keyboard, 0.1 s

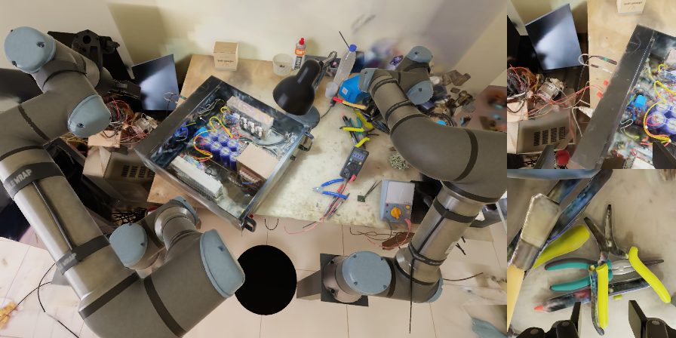R 518 896 735, -16 99 -3, -1 -3 -100, 46. L -362 583 546, 5 86 50, 99 2 -12, 88. Camera 1011, 2 88 47, 100 -2 0

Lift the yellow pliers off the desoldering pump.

R> a1 f11 x1
